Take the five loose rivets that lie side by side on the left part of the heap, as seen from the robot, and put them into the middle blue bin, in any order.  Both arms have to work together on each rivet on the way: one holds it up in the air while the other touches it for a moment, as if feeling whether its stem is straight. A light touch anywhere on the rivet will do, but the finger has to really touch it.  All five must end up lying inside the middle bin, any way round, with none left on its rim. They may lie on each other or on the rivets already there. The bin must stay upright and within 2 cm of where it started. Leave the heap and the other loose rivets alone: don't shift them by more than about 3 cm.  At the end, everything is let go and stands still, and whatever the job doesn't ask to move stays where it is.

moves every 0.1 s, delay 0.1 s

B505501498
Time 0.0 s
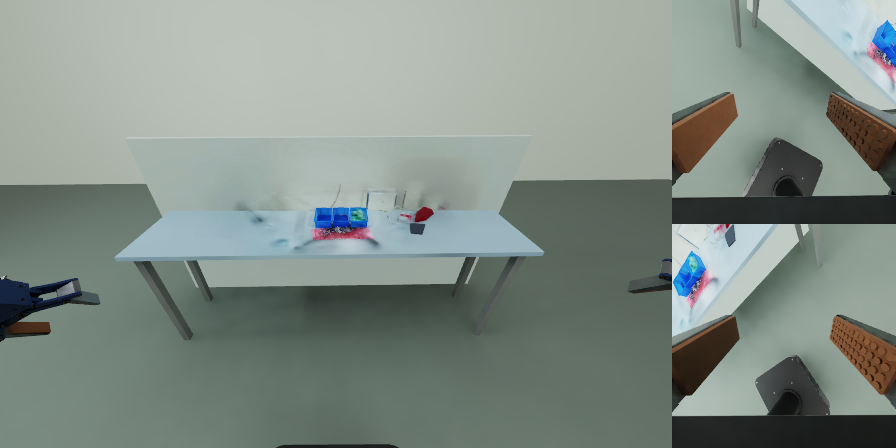C533 R628578308496584555576538447076 L380594316501583555581467548075 E500534

B510502499
L500502499 B515503499
B518504500
B518505500
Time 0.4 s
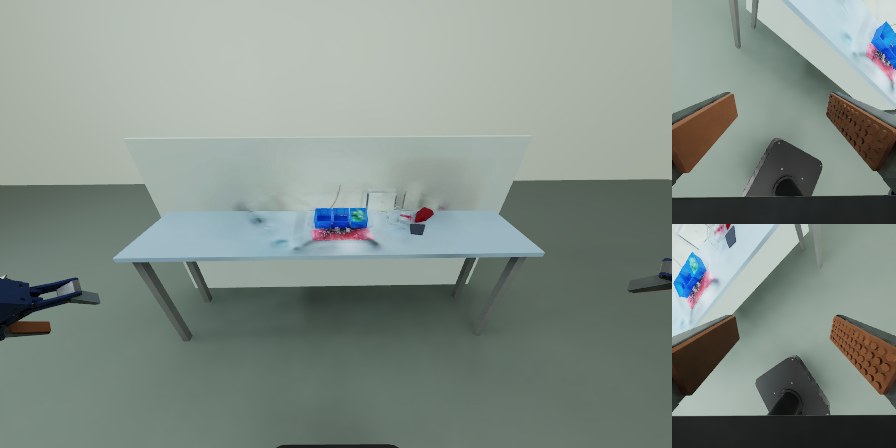C533 R627578310496584555576538447076 L380594318501583555581467548075 E500534

B518505500
B518505500
B518505500
B519505500
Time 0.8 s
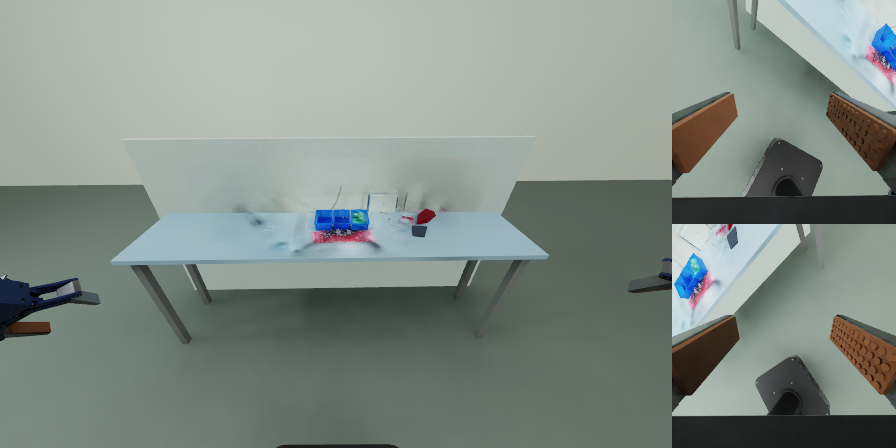C534 R627575308496584555576538447076 L379591317501583555582467548075 E500534

B519505500
B519505500
B519505500
B518506500
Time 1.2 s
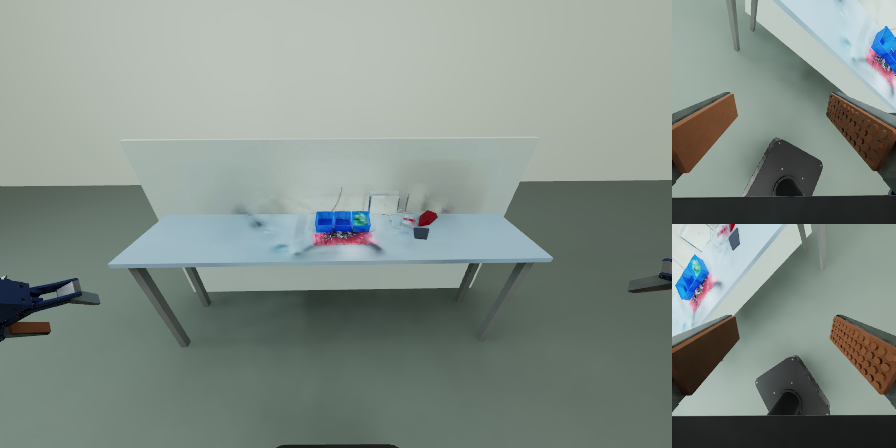C533 R624578310496584555576538447076 L377593318501583555581467548075 E500534

B518506500
B518505500
B518505500
B519505500
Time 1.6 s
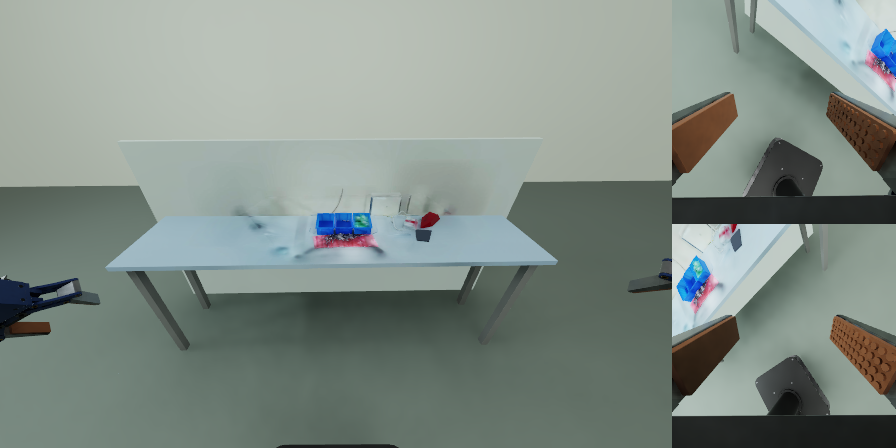C534 R627581309496584555576538447076 L380596317501583555581467548075 E500534

B519505500
B519505500
B519505500
B518505500
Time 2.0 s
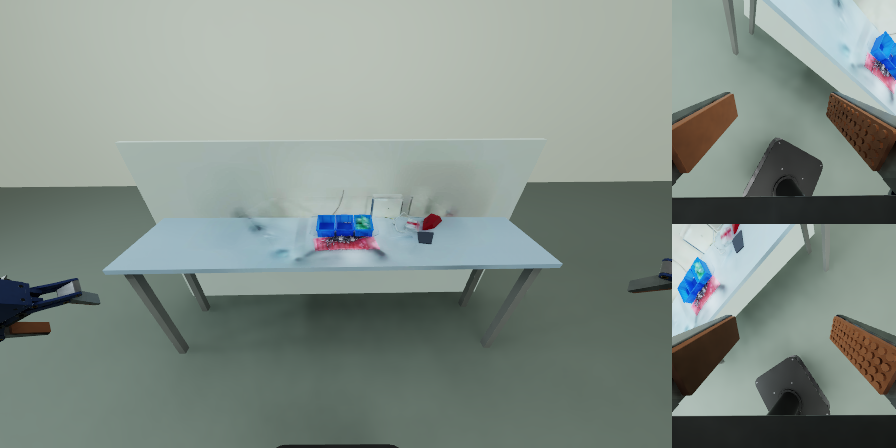C533 R624579309496584555576538447076 L376594317501583555582467548075 E500534

B518505500
B518505500
B518505500
B518505500
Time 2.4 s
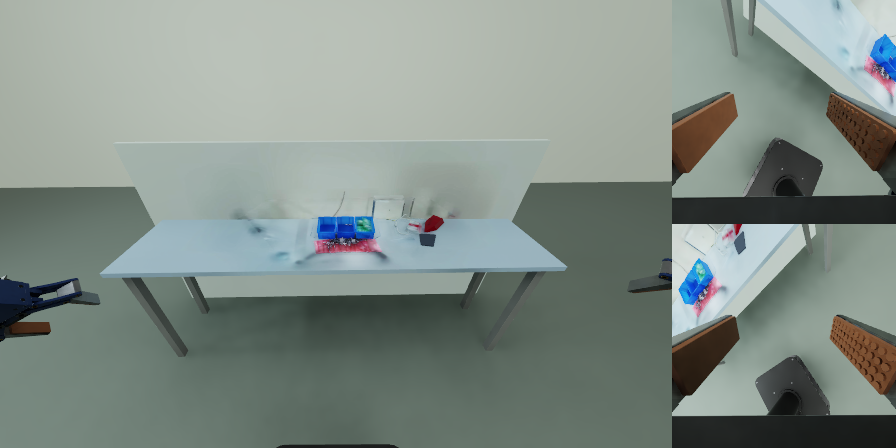C533 R627579312496584555576538447076 L379595319501583555581467548075 E500534

B519505500
B519505500
B519505500
B519506500
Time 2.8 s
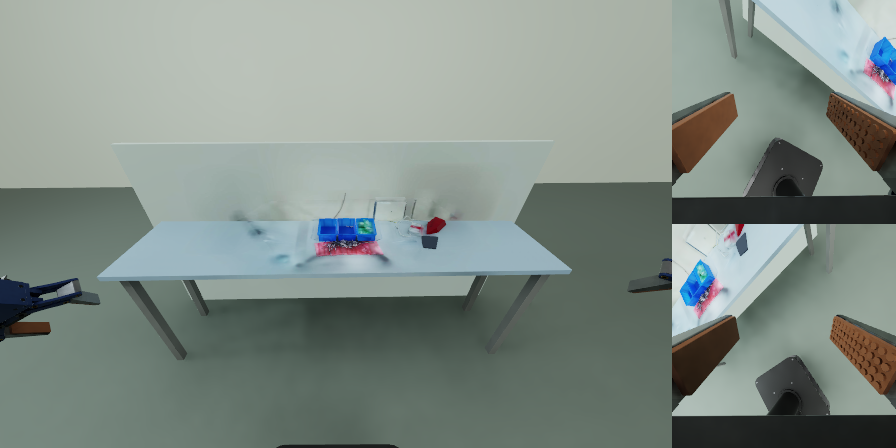C533 R630577309496584555576538447076 L383593316501583555581467548075 E500534

B518506500
B518506500
B518505500
B518505500
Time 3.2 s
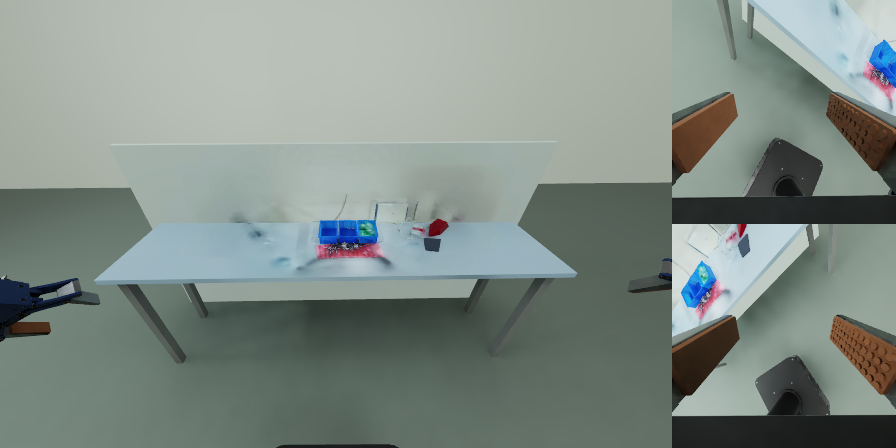C533 R626579311495584555577538448076 L378595315500583555581467549075 E500534

B519505500
B519505500
B519505500
B519505500
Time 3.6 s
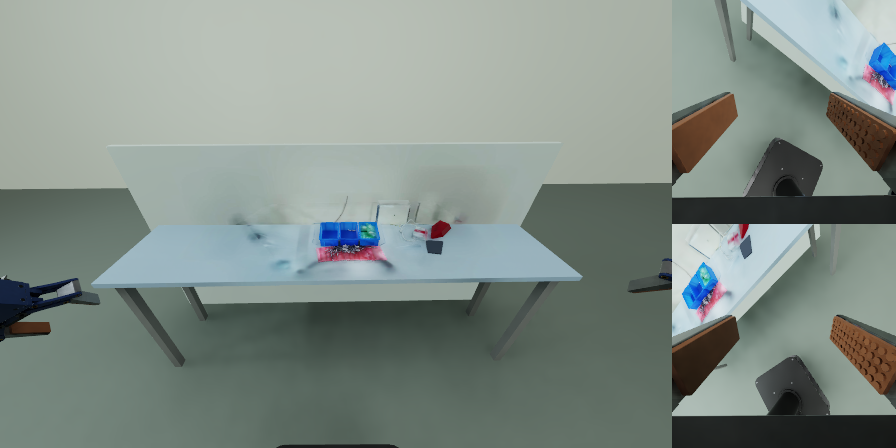C534 R628580312495584555577538448076 L381596316500583555581467549075 E500534

B518505500
B518505500
B518505500
B518505500
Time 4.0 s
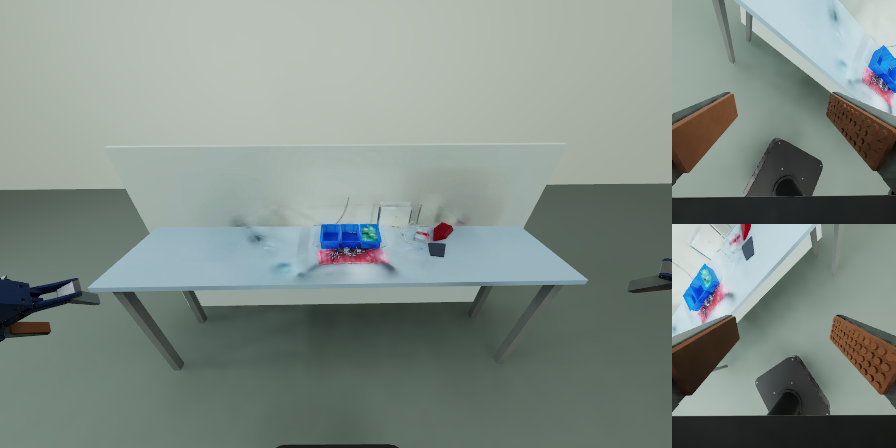C533 R628579312495584555576538448076 L380595317500583555581467549075 E500534

B519505500
B519505500
B519505500
B518505500
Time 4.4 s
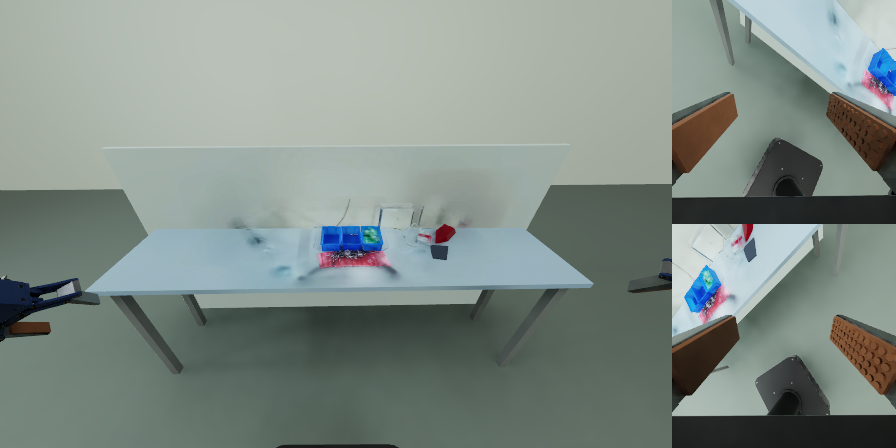C533 R627578309496584555576538447076 L380594318501583555582467548075 E500534

B518505500
B518505500
B518505500
B519505500
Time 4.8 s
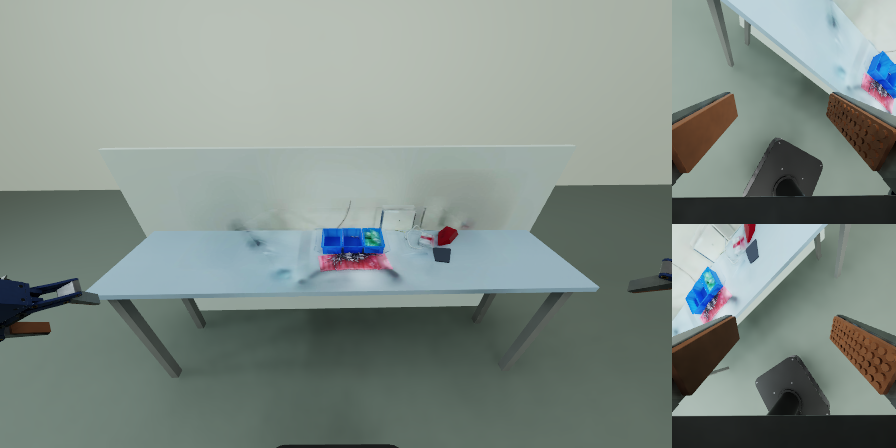C533 R625579311496584555576538447076 L377594319501583555581467548075 E500534

B519505500
B519506500
B519506500
B518506500
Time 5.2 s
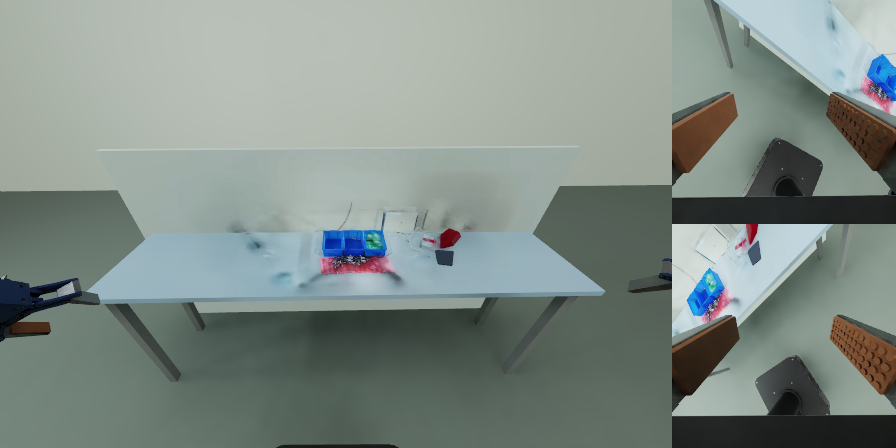C532 R631578315495584555576538448076 L383593320500583555581467549075 E500534

B518505500
B518505500
B518505500
B519505500
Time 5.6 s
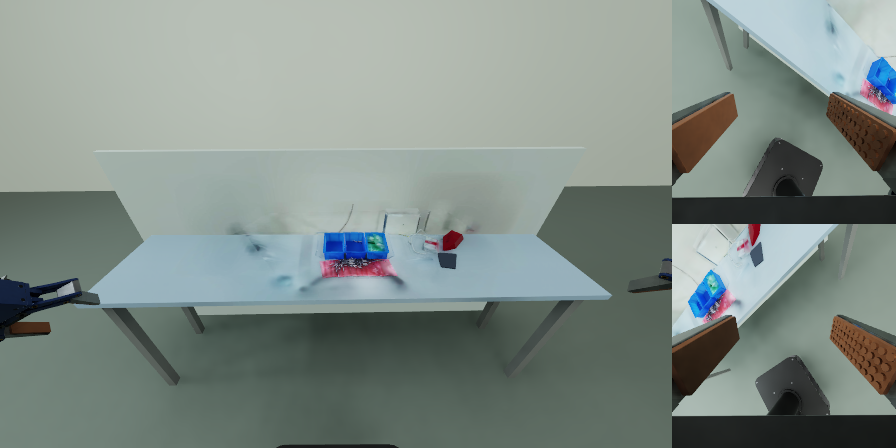C533 R622581310496584555576538447076 L374596318501583555581467548075 E500534

B519505500
B519505500
B518505500
B518505500
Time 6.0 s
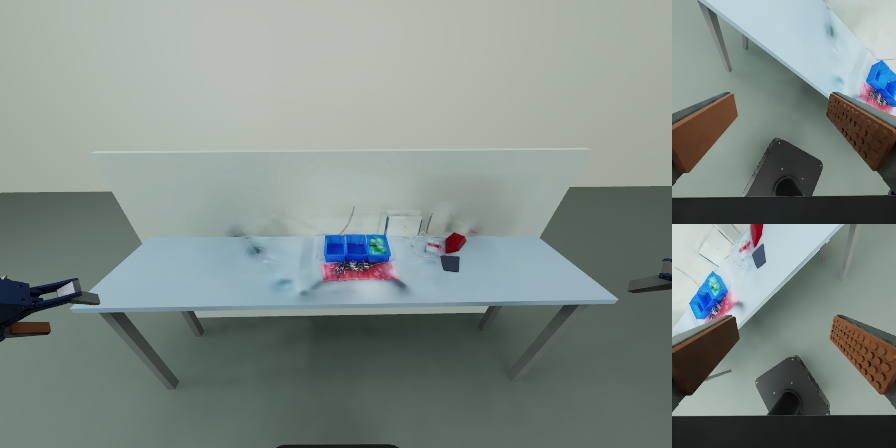C533 R628579312496584555576538448076 L380594318500583555581467549075 E500534

B518505500
B518505499
B519505500
B519505500
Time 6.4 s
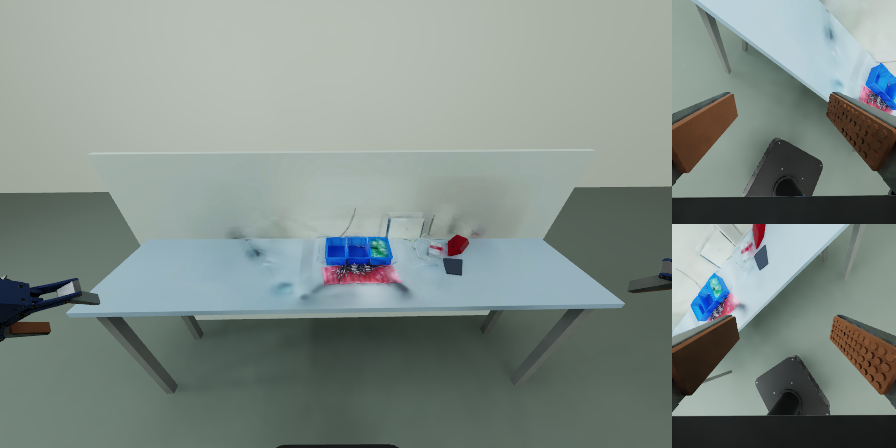C533 R626578312496584555576538447076 L379594318500583555581467549075 E500534

B519505500
B519505500
B518505500
B518505500
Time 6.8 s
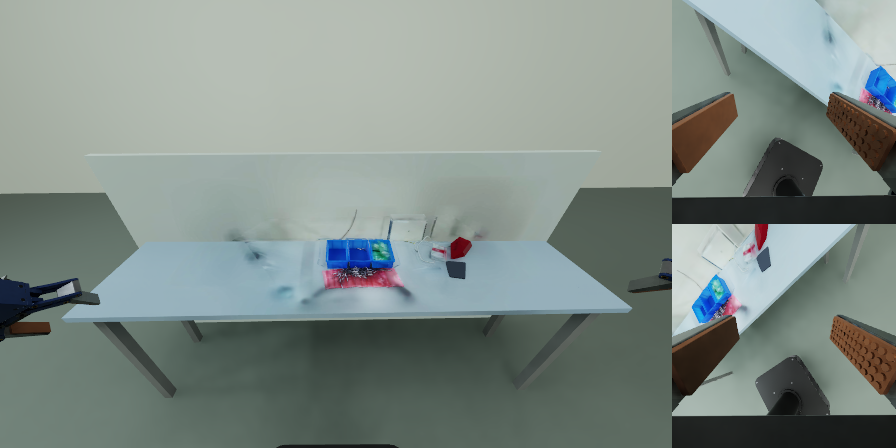C533 R625574312497584555575538446076 L378590323501583555582467547075 E500534

B518505500
B518505500
B518505500
B518505500
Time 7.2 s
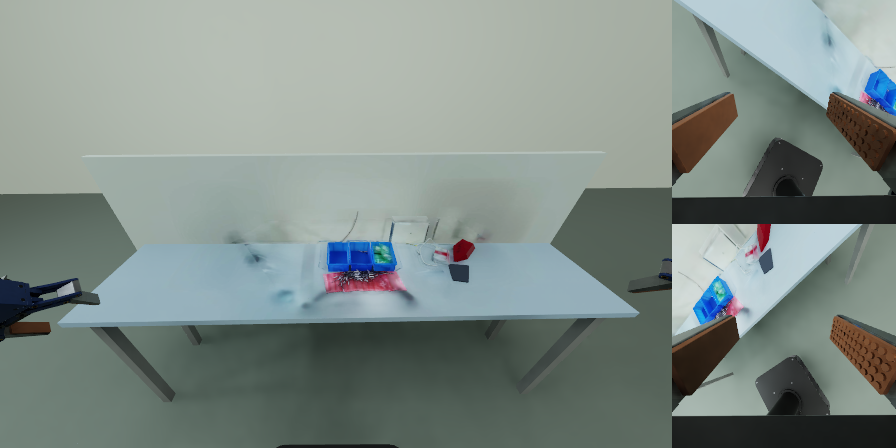C533 R626577313496584555576538447076 L379593320501583555581467548075 E500534

B519506500
B519506500
B519506500
B519505500
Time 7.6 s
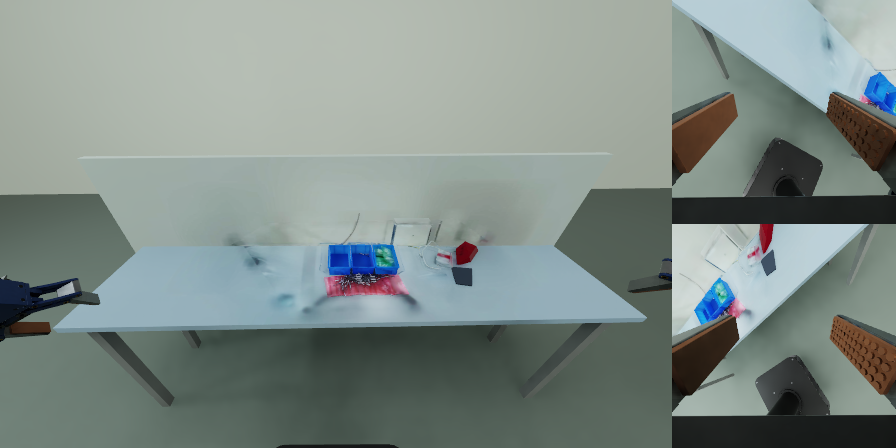C533 R627575310496584555576538447076 L380591317501583555581467548075 E500534

B518505500
B518505500
B518505500
B518505500
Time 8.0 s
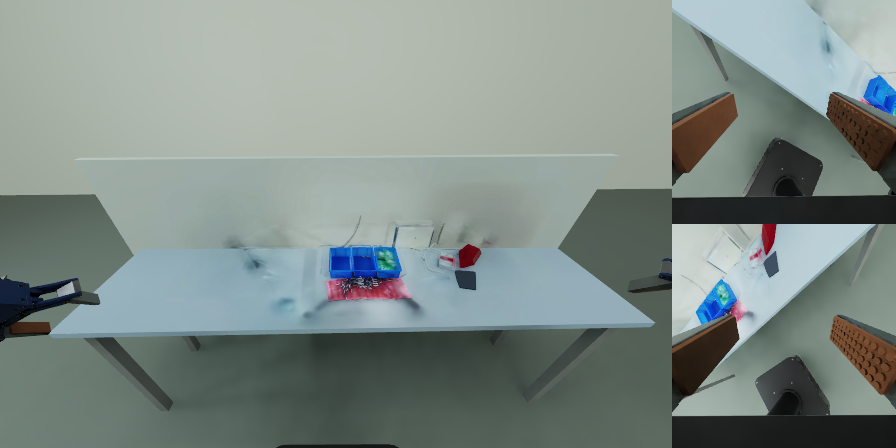C532 R625579315496584555576538447076 L377594321501583555581467549075 E500534

B519505500
B519505500
B519505500
B519505500
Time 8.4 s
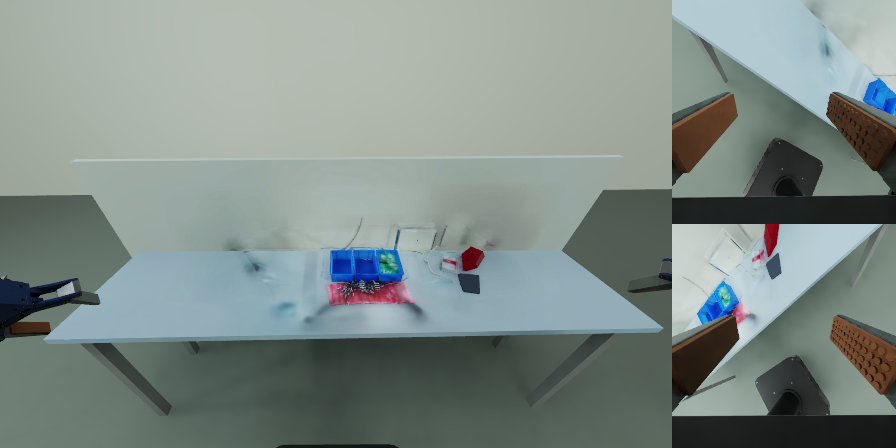C533 R623577313496584555575538446076 L375592323501583555582467547075 E500534

B518505500
B518505500
B518505500
B518505500
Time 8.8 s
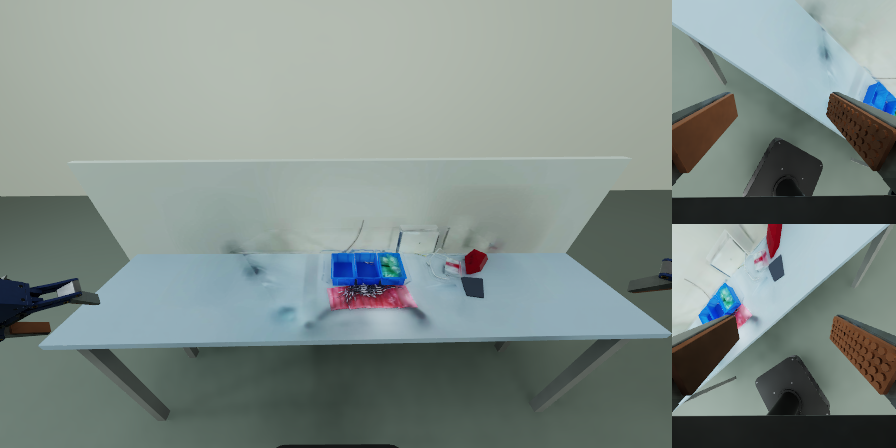C533 R627575308496584555575538447076 L380591317501583555582467548075 E500534

B519505500
B519505500
B519505500
B518505500
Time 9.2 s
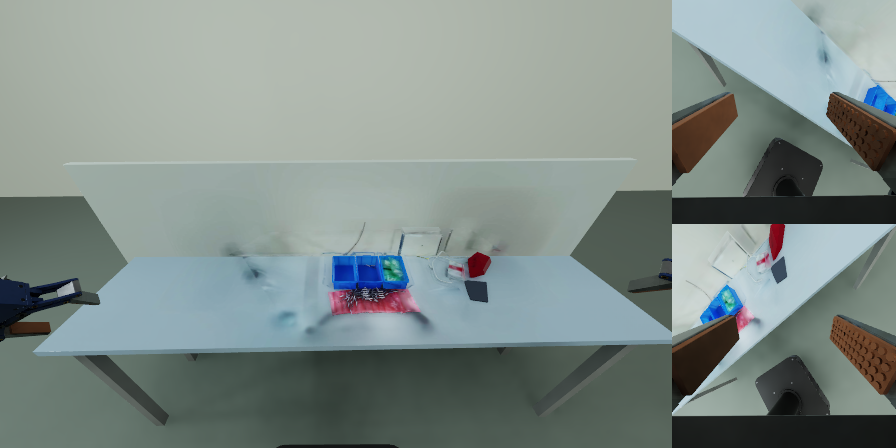C533 R627574310496584555576538447076 L379590316501583555581467549075 E500534

B518506500
B518506500
B518505500
B519505500
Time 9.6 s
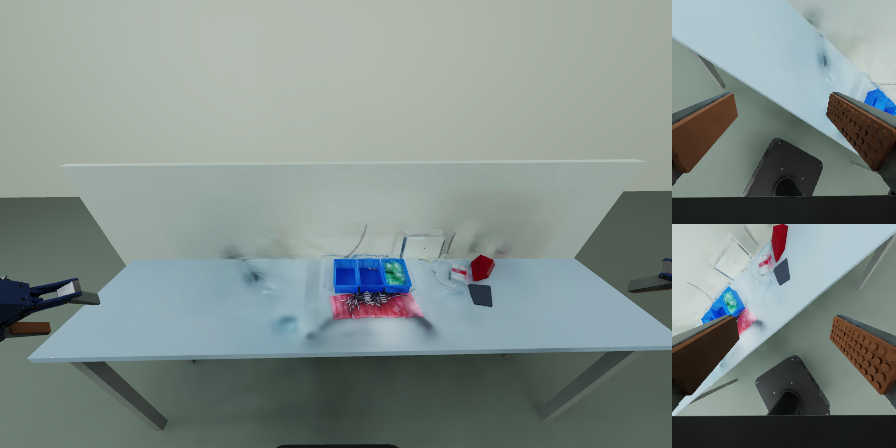C533 R623579314496584555576538447076 L375594322501583555581467548075 E500534

B519505500
B519505500
B519505500
B518505500
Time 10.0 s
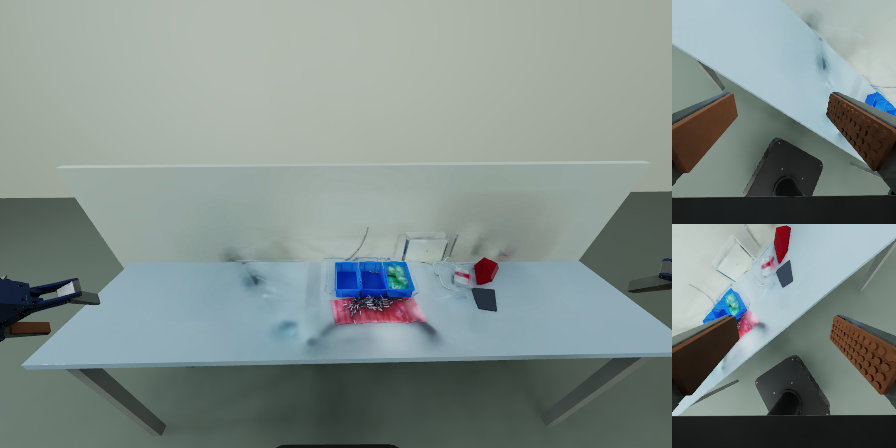C533 R625576314495584555576538448076 L378592319500583555581467549075 E500534

B518505500
B518505500
B518505500
B519505500
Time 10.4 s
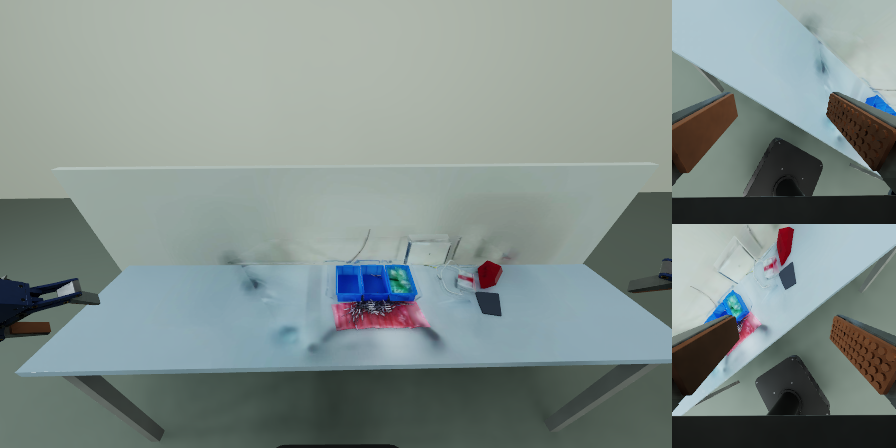C533 R627578312496584555576538447076 L379594319501583555581467549075 E500534

B519505500
B519505500
B518506500
B518506500
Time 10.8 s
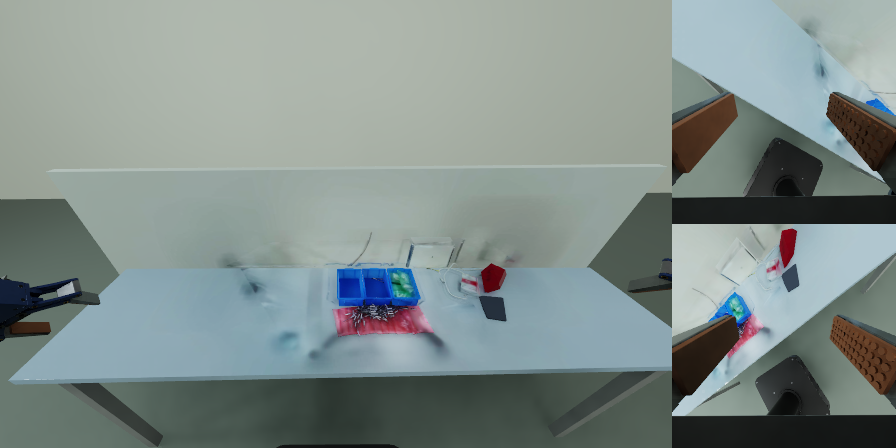C533 R626582308496584555576538448076 L379598314500583555581467549075 E500534

B518505500
B518505500
B519505500
B519505500
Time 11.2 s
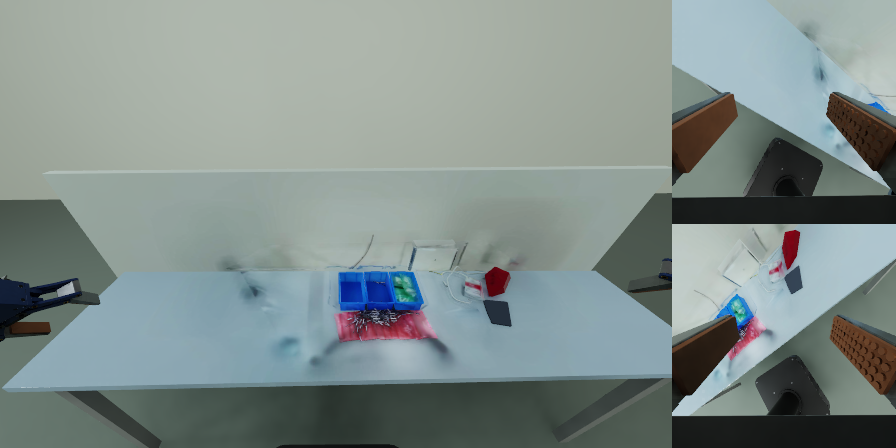C532 R622579308496584555576538447076 L375595316501583555581467548075 E500534

B519505500
B519505500
B518505500
B518505500
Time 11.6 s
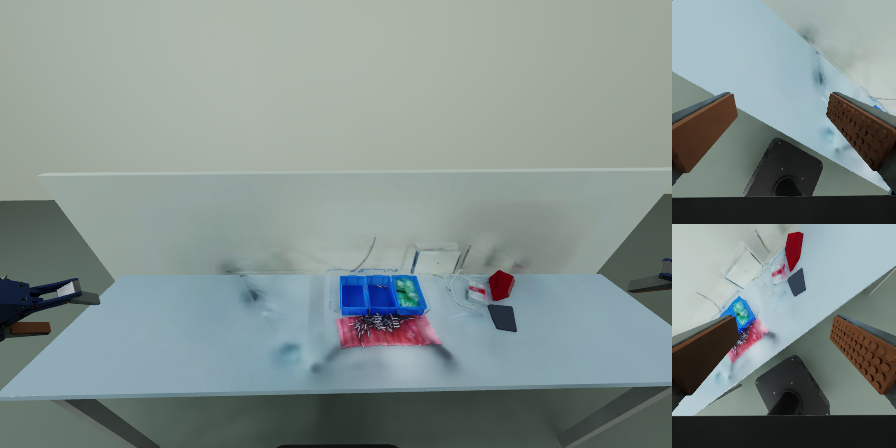C532 R629580311496584555576538447076 L381596320501583555581467548075 E500534

B518505500
B518505500
B519505500
B514504500
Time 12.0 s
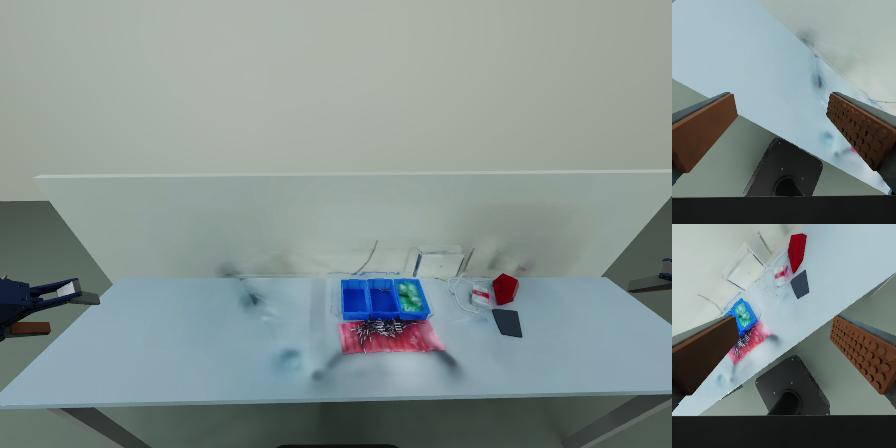C533 R628577313496584555576538447076 L381592320501583555581467548075 E500534

B509503500
hold
hold
hold
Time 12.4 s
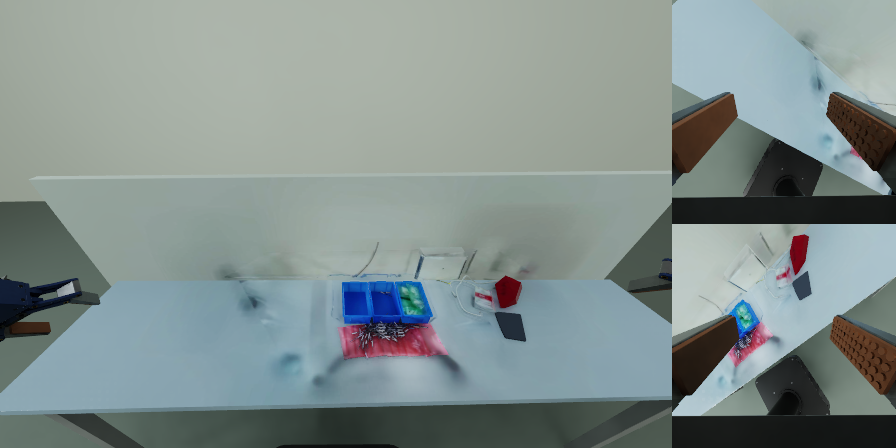C533 R627579310496584555576538448076 L379595316500583555581467549075 E500534

hold
L500499501
L499497503500501501500
L498495506501503501500
L499493509501504501500
L500491512501505502500
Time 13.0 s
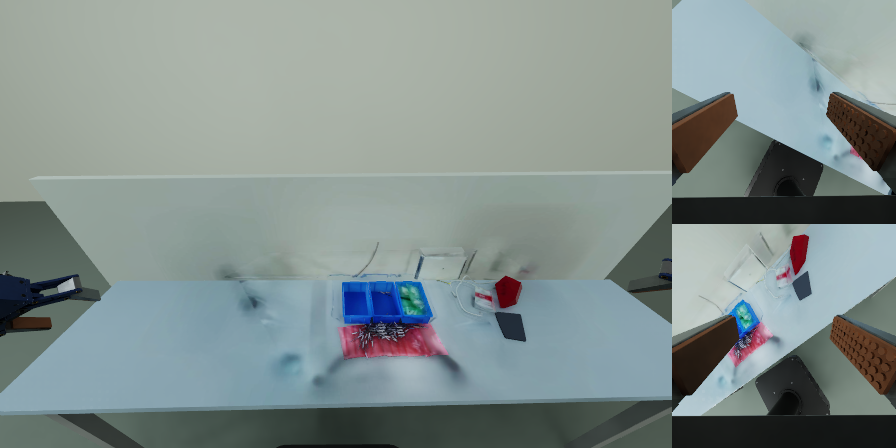C533 R627579310496584555576538448076 L379593318501583556582468546075 E500534

L501489515501507503500
L503488518500508503500
L506487521500510502500
L511487523500511502500
